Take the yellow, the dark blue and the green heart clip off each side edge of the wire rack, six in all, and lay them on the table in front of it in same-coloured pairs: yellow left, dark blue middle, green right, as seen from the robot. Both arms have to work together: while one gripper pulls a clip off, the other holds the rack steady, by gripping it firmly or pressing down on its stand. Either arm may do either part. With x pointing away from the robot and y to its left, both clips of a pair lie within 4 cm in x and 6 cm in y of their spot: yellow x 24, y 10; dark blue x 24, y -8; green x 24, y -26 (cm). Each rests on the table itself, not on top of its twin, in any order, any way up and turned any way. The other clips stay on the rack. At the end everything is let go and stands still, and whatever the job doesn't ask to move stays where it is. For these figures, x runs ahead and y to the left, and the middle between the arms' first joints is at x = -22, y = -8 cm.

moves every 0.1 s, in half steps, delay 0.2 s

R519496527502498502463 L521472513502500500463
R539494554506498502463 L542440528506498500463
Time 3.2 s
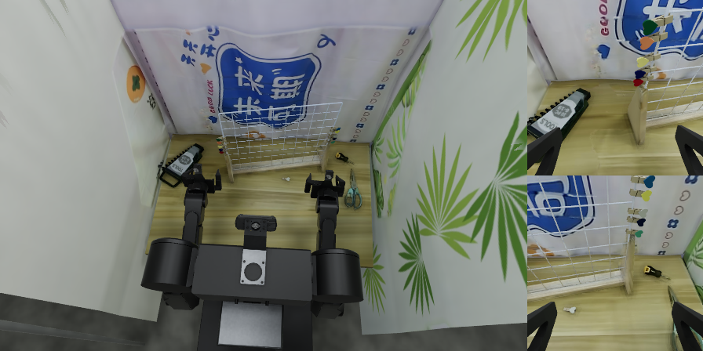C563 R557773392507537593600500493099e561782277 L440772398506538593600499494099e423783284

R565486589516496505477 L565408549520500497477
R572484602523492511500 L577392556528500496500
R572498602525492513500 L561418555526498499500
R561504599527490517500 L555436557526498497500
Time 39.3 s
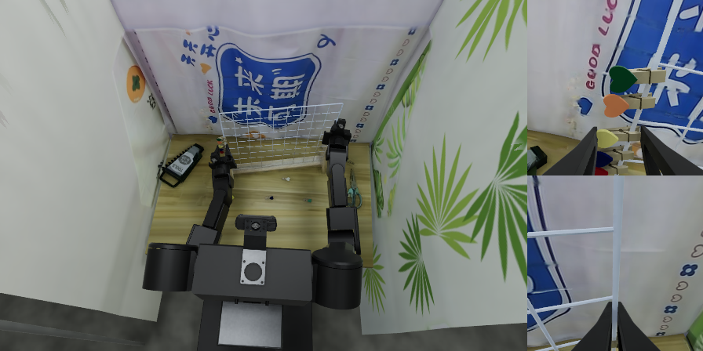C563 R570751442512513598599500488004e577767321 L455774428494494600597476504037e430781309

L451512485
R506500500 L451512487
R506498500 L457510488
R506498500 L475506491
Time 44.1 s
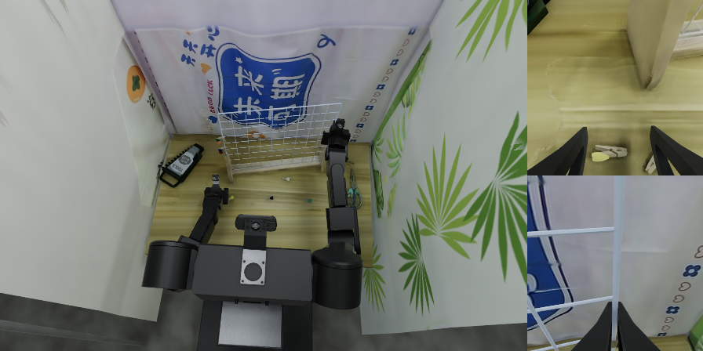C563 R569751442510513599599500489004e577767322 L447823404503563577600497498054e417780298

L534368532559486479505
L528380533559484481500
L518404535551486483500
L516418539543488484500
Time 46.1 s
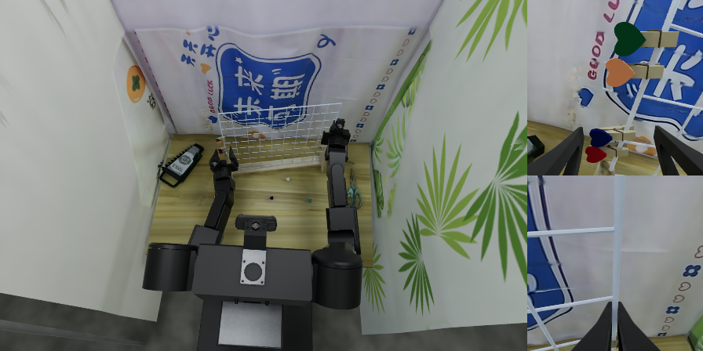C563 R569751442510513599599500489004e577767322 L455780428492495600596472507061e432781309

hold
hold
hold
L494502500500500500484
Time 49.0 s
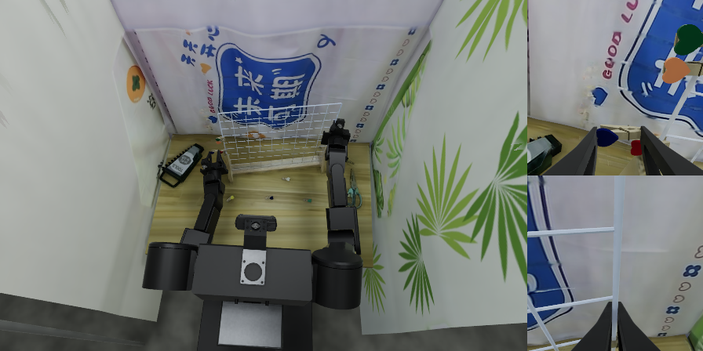C563 R569751442510513599599500490004e577767322 L445782426493495600596473505037e424781304

hold
L508508469496502500490
L515512439494504502490
L545538415481514511490
L571558412467522518490
L602566426461532520490
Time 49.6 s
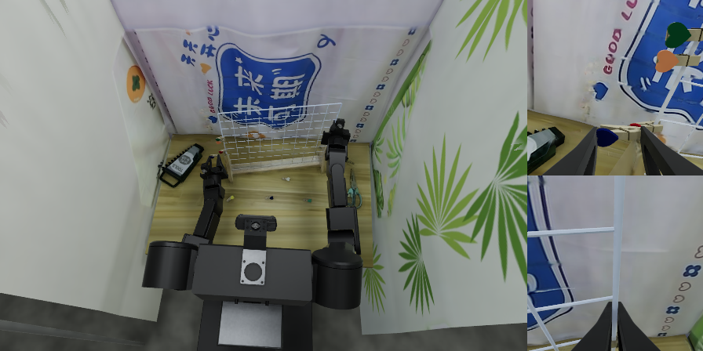C563 R569751442510513599599500490004e577767322 L447787416495503600597477505037e423782298

L615576440455538520490
L614588458453538523490
L610596466453536525490
L607606480455536524490
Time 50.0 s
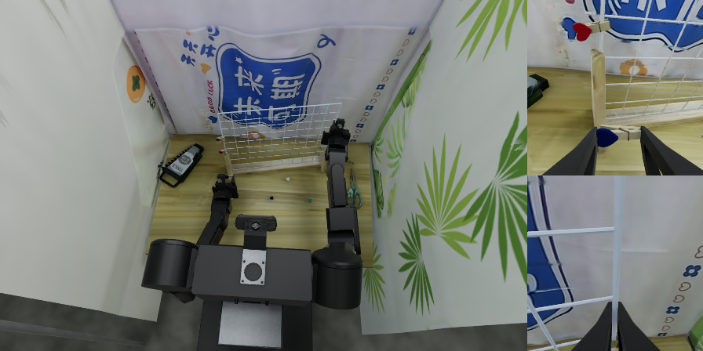C563 R569751442510513599599500490004e577767322 L466804402515537592599490488037e421782294

L600608493457534524490
L582598498465526520490
L572590498473520514490
L548580497481514511490
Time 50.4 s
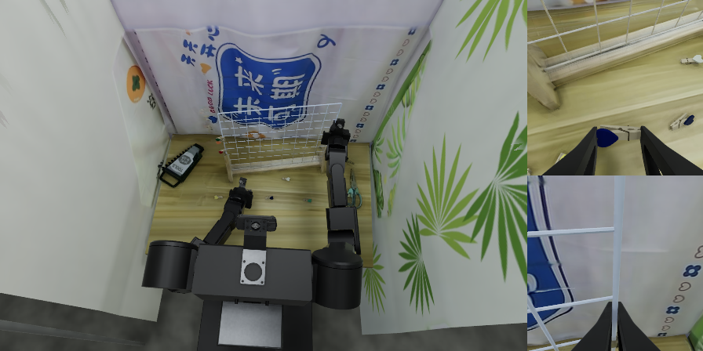C563 R569751442510513599599500490004e577767322 L483824398525565571595498468037e424781303

L532568498486510509490
L520550499490506507490
L518536501494504504490
L518518505
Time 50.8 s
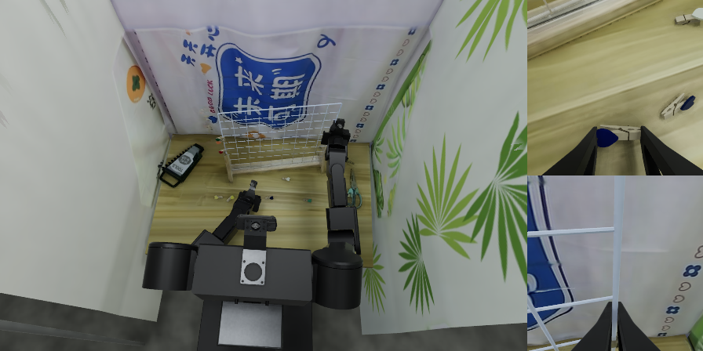C563 R569751442510513599599500490004e577767322 L488837397525574562593500463037e429781309

L518510505
L518502505
L516502503
L516502501500504500519
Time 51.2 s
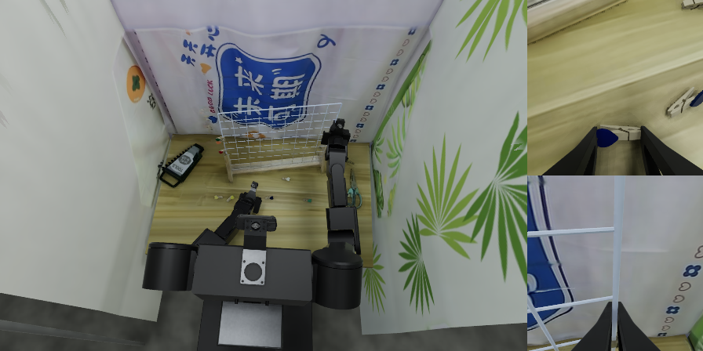C563 R569751442510513599599500490004e577767322 L488840398525574562593500463037e430781310

L516502501500504500519
L514502501498504500514
L512498503
L506494508
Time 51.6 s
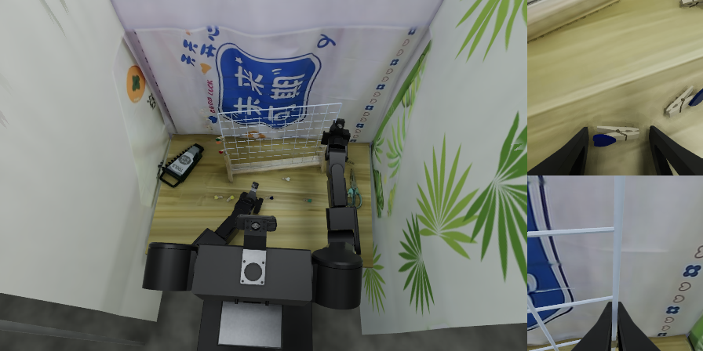C563 R569751442510513599599500490004e577767322 L489841397525575561592500462054e430781311

L504498502
hold
hold
hold
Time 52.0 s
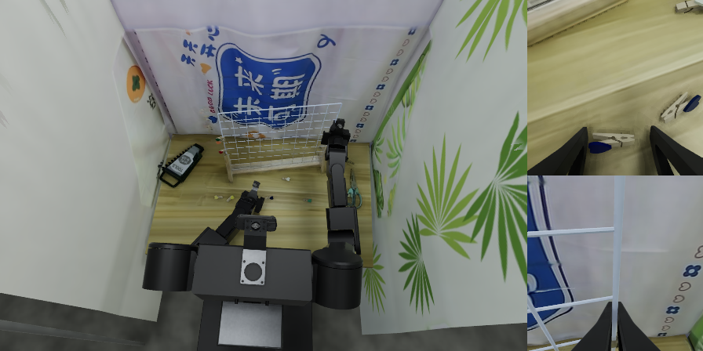C563 R569751442510513599599500490004e577767322 L490840398526574561592500461054e431780311

hold
L496476500502498500500
L494450502506496498500
L483402511520492491500
L463376512527486486500
L437364515535478484508
L425356524541474482508
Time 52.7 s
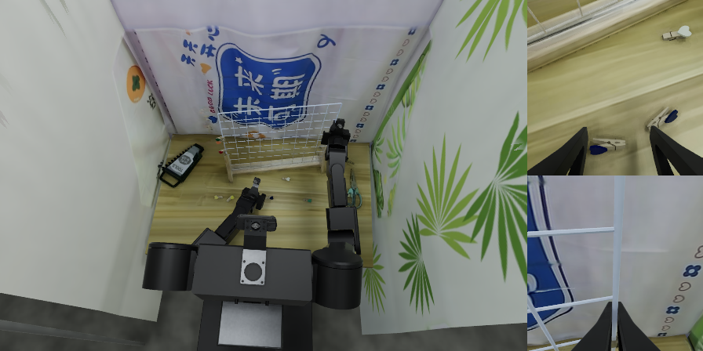C563 R569751442510513599599500490004e577767322 L490825399527568568594498465054e429781308

L427352528543472480500
L423354528545470480500
L418360531545470480500
L416364531545468478500
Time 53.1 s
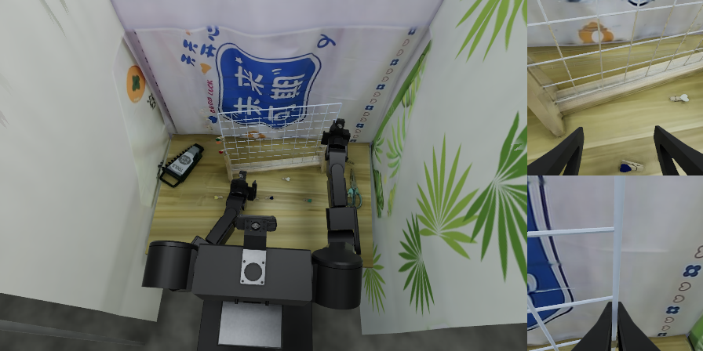C563 R569751442510513599599500490004e577767322 L478798405520542589598492482061e425782301

L420374534543470478500e519506489
L426384536541472478500
L440406537533476482500
L446418541527480486500
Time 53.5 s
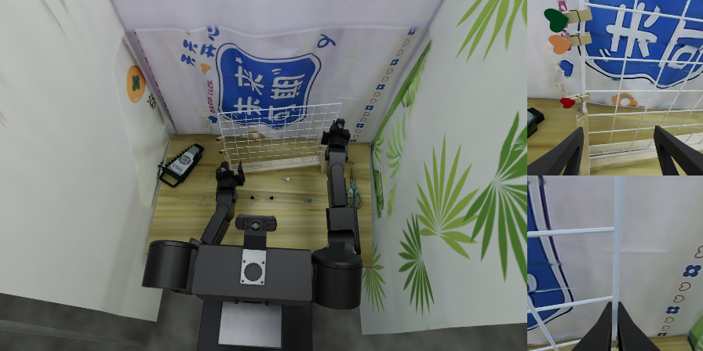C563 R569751442510513599599500490004e577767322 L464775412505511599598481497061e426782299

L456436540519486489500
L466458536514488493500
L474482531506492498500
L480496529500494498500
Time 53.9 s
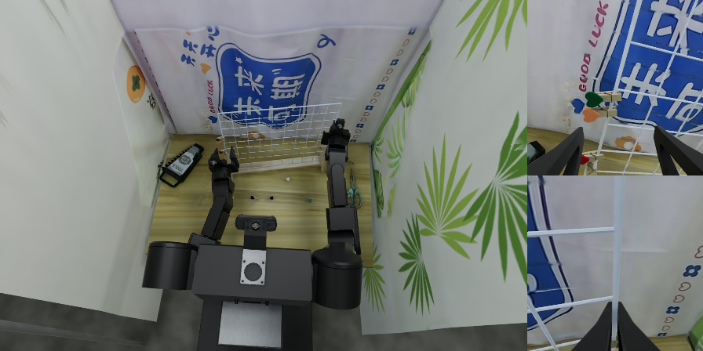C563 R569751442510513599599500490004e577767322 L458761419496495600597474503061e430782304

L479496525
L483496521
L485498519
L485498517
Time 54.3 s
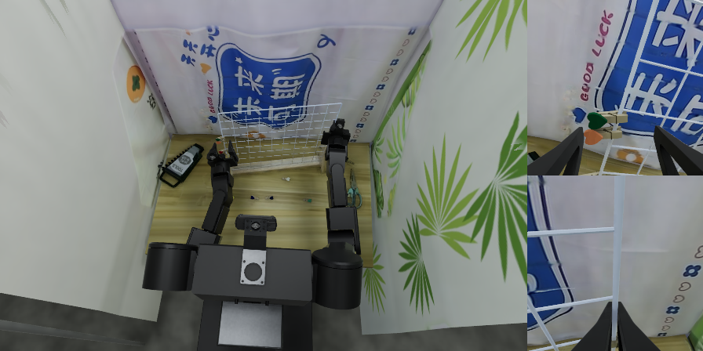C563 R569751442510513599599500490004e577767322 L456761424494495600596474504061e430781308

L485498515e489494517
L485498515e487494515
L489494511
L490496509
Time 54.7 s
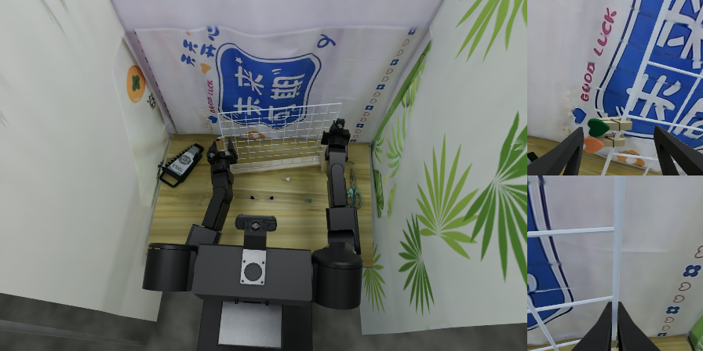C563 R569751442510513599599500490004e577767322 L456761427493496600596472505061e430781310

L490498505
L490500503
L490498503
L490498503
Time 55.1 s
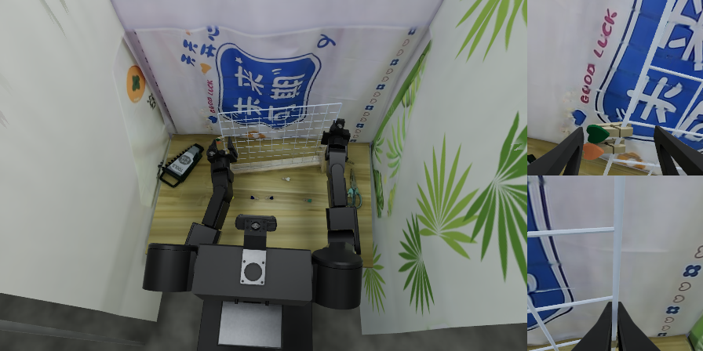C563 R569751442510513599599500490004e577767322 L456760427493496600596472505061e430780311

L492498502
L496498500
hold
hold
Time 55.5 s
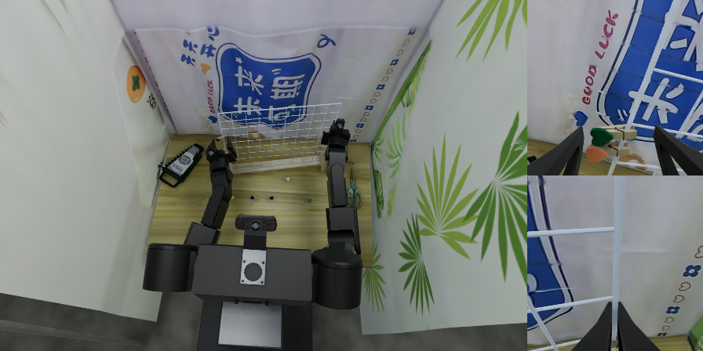C563 R569751442510513599599500490004e577767322 L455760428493495600596473505061e429780312

L496500500502500500485
L492500498502500500485
L492504498500500500474
L494504498500500500483
L496504498500500500491
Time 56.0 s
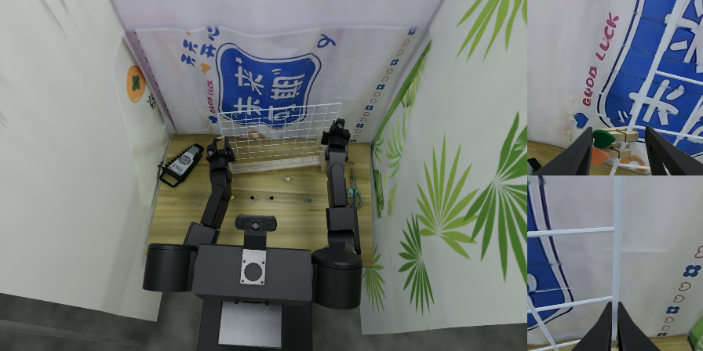C563 R570751442511513599599500489004e577767322 L454760428493494600596473505037e429780312

L496504498498500500492
L490504497498500500492
L482502493
L471502492
L463506490
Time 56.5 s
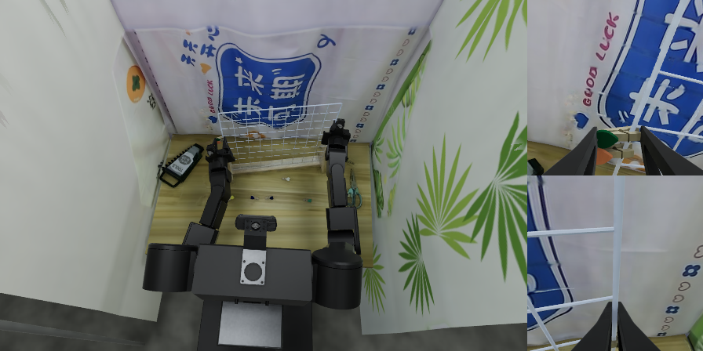C563 R570751442511513599599500489004e577767322 L454760428495494600596473504037e427780311

L453510487
L449512485
L463510486
L477504487
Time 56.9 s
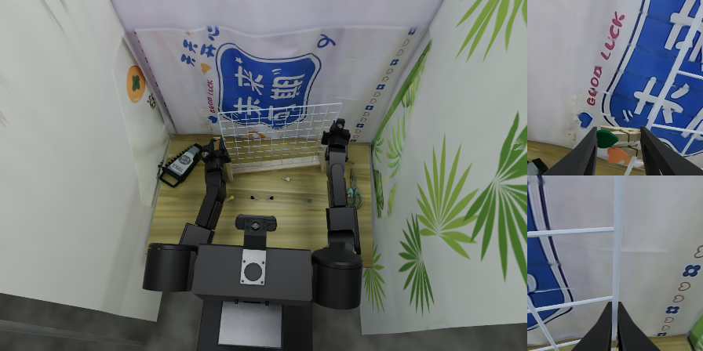C563 R570751442511513599599500489004e577767322 L448762427494495600596474505037e424780310

L487498491
L488498493
L492500492
L492500492
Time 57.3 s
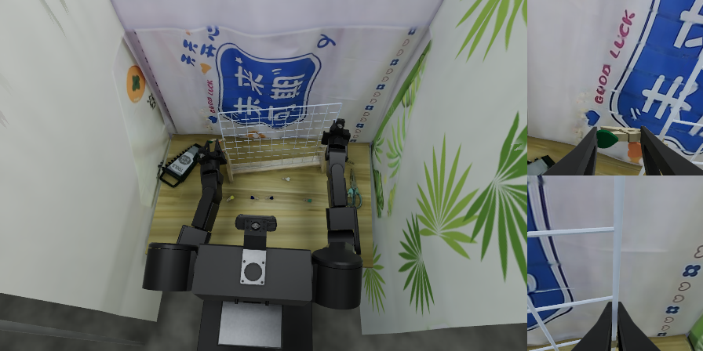C563 R570751442511513599599500489004e577767322 L446762426494496600596474505037e422780308

L492500492
L492500492
L494500494
hold
hold
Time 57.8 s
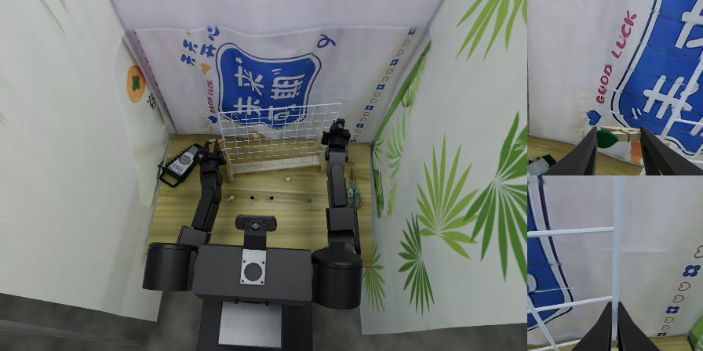C563 R570751442511513599599500489004e577767322 L445763425494496600596473505037e422780308

hold
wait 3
L509506475500502500490
L517510451498504502490
L556536429491516511490
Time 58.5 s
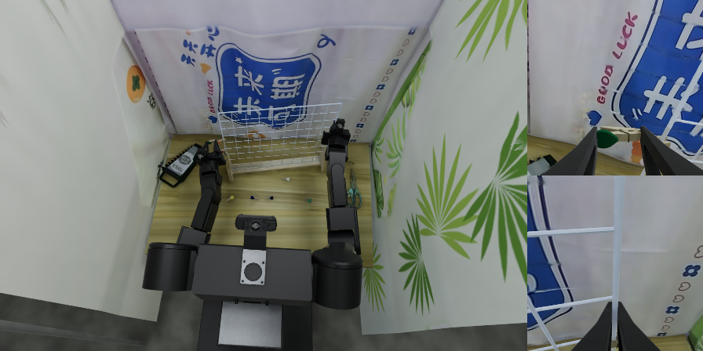C563 R570751442511513599599500489004e577767322 L445762424494495600596473505037e421780305

L590552421485528517490
L624568427481538519490
L633576437479540521490
R500500500500500500527 L638582450477542521490
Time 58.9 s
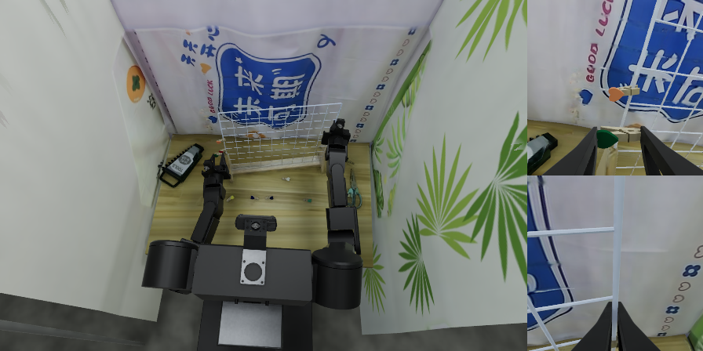C563 R570751442511513599599500489004e577767322 L458773410509505600598482493037e420782297

R500500500500500500527 L636590459475542523490
R499500486500500500540 L632604465473542525490
R498500470500500500535 L633604471475542525490
R495502450500500500523 L633596481479540525490e543500556
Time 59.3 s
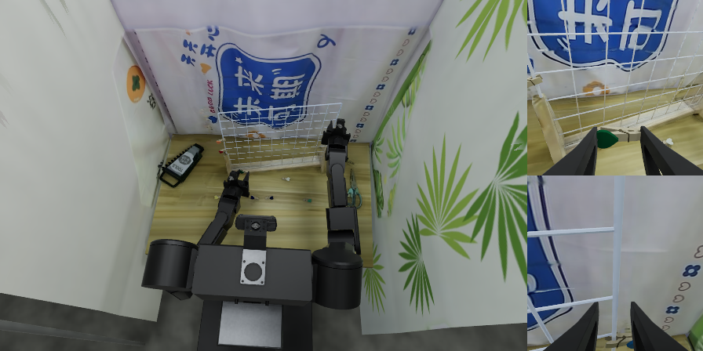C563 R569751442511514598599500489038e577767320 L484789399535525590594492466037e421782297

R497508438500500500508 L635596483477540523490e556500563
R495502436 L639604480475538521490
R497498436 L633608483477540523490
R497494440 L620610489479536523490
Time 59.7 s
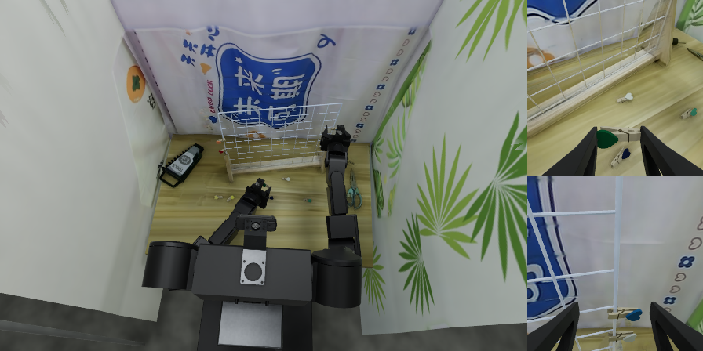C563 R568752432510514598599500490061e578770313 L509808394553545572581499442037e428781307

R497496440 L610610492481532523490
R495498446 L586598491483526519490
R497498452 L564586491487520517490
R498498462 L536570496493512514490
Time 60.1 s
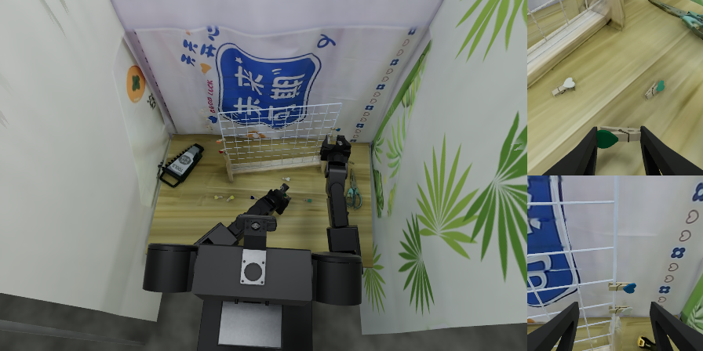C563 R567752422510514599599500490061e578773305 L530827392560560552566499425037e440778320

R500498468 L526556497495510510490
R501500478 L518536499496508506490
R503502484 L512526503498504506490
R503502488 L510512503
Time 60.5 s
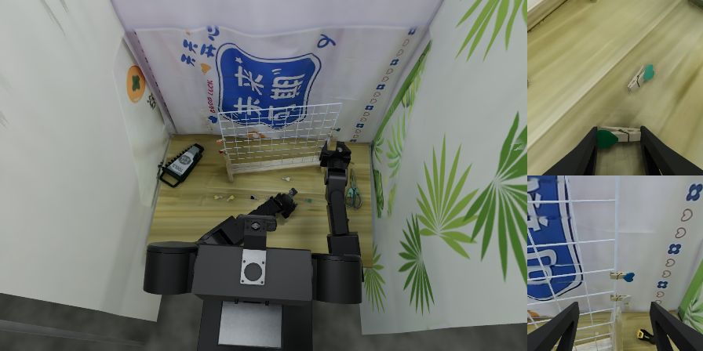C563 R566751417510513599599500490061e579774300 L534838390560565546562498421037e448775326

R504502492 L512506501e509486524
R504502494 L510504499e505486524
R504504494 L504504502504506506490
R504504494 L498506504502504506519
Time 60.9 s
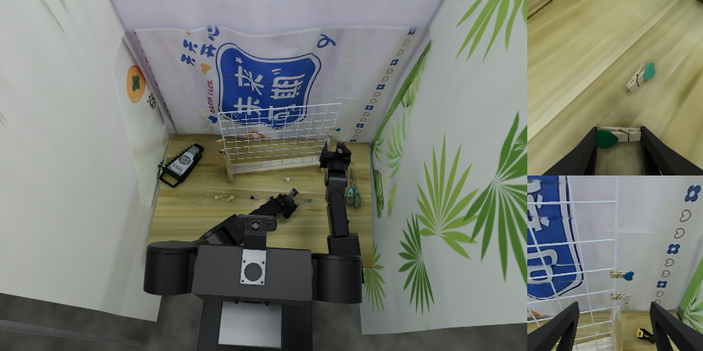C563 R566751416510513599599500490061e579775299 L537839390561565545561497421037e450774328

R504504496 L496506506502502506519
R502502498 L498502506502502504514
L504498502
L502498502
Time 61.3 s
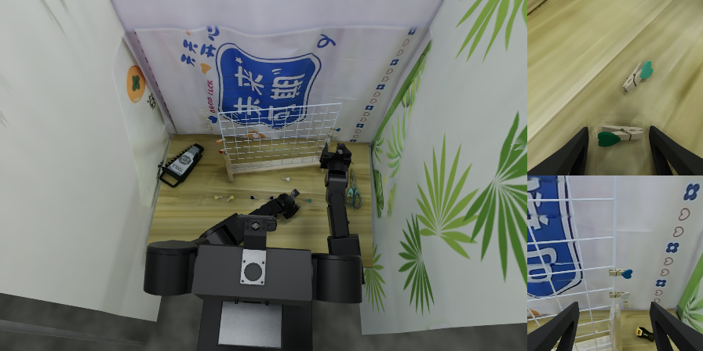C563 R567751415510513599599500490061e579775299 L536840391560566545561499420054e450773330

hold
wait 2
L498480500500498500500
L496462500
L482436497502490496500
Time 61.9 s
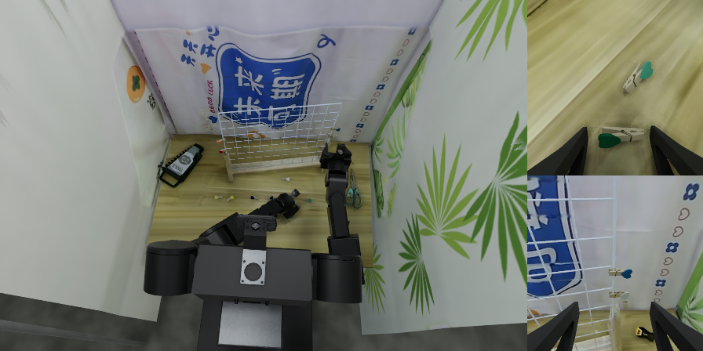C563 R567752415510513599599500490061e579775299 L536840391559568544560500420054e449773329

L467426490500482494500
L445422477496474492500
L425414482498466494500
L405406487500460494500
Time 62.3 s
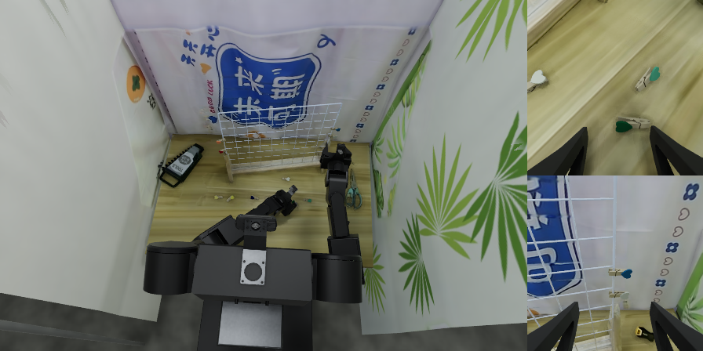C563 R567752415510513599599500490061e579775299 L528829390551570550569501427054e441776324

L395408484500456496500e442520429
L387414484500454496500
L383422484500458496500
L385432486498460496500
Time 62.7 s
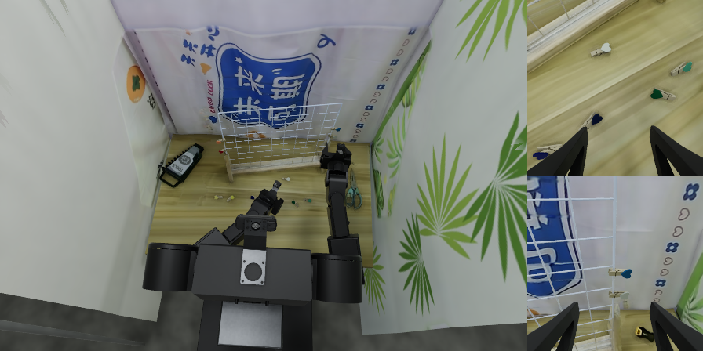C563 R567752415510513599599500490061e579775299 L506815388532573561588501453054e431780312

L387442486500464498500
L403452491500472498500
L413462491500478498500
L428468496502484498500
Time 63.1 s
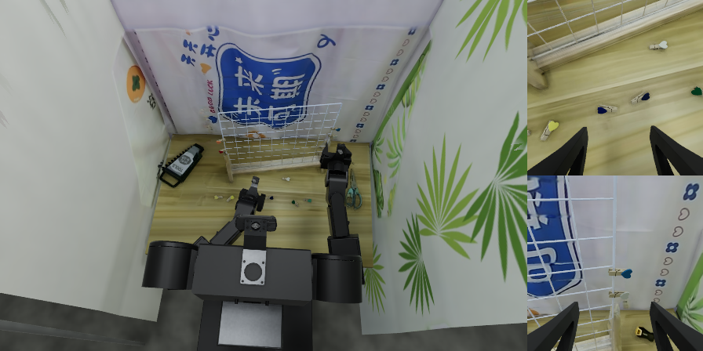C563 R567752415510513599599500490061e579775299 L486805386516575564597501475054e423781304

L438476493500488498500
L456484494500494498500
L470488496
L482494493e497502480
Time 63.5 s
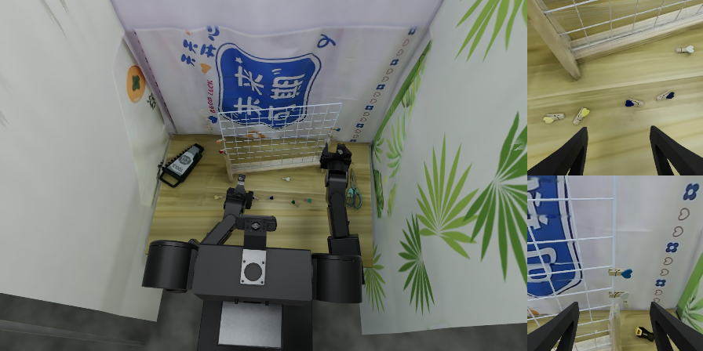C563 R567752415510513599599500490061e579775299 L475800386511575566598501483054e418780301

L488498493e503504480
L492500492
L496498494
L496496494
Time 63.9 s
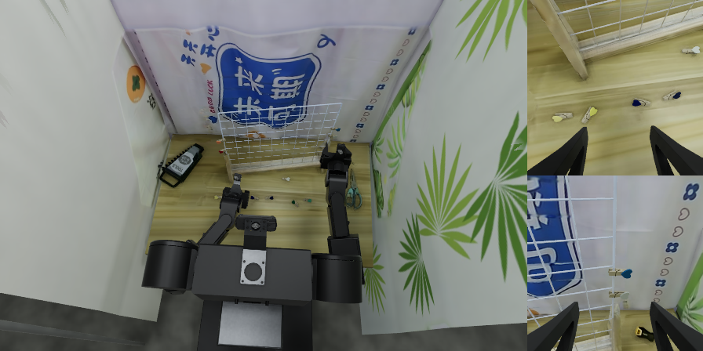C563 R567752415510513599599500490061e579775299 L472800386511575566598501483054e416780300

L496498494
L500498494
hold
hold
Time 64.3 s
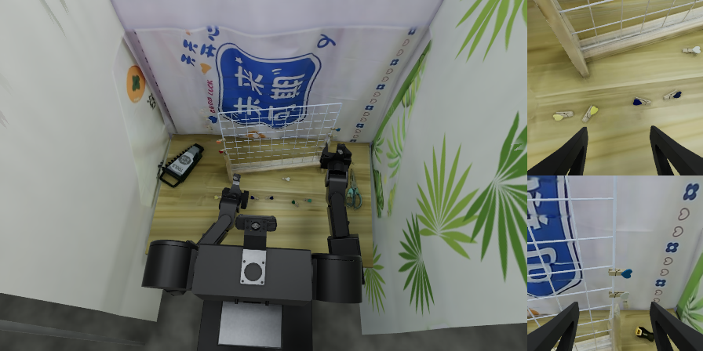C563 R567752415510514599599500490061e579775299 L472800385511575566599501483054e416780299

hold
hold
hold
hold
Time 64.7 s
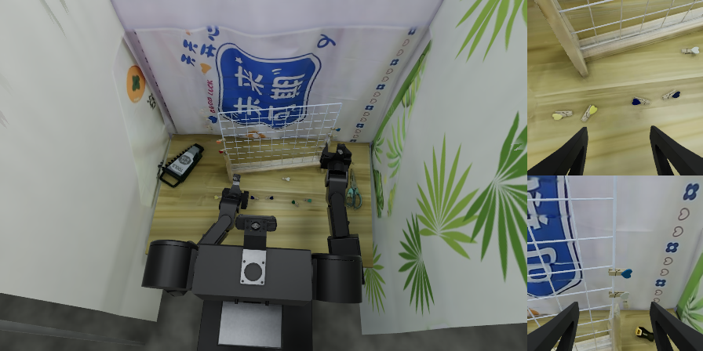C563 R567752415510514599599500490061e579775299 L472800385511575566599500483054e416780298

hold
hold
hold
hold
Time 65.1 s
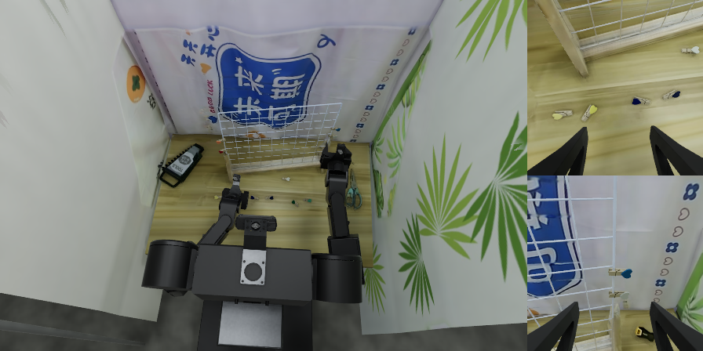C563 R567752415510514599599500490061e579775299 L472800385511575566599500483054e416780298

hold
hold
hold
hold
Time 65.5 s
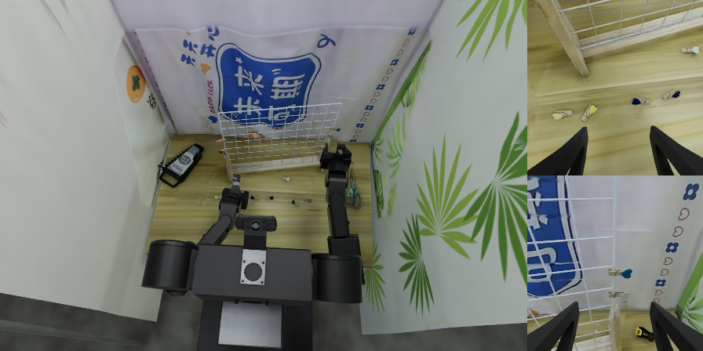C563 R567752415510514599599500490061e579775299 L472800385511575566599500483054e416780298

hold
hold
hold
hold
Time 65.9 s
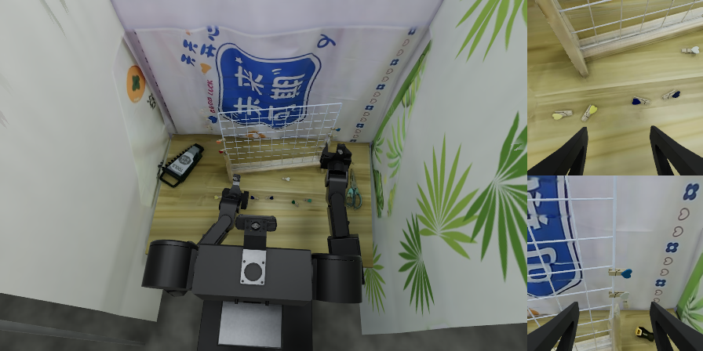C563 R567752415510514599599500490061e579775299 L472800385511575566599500483054e416780298

done
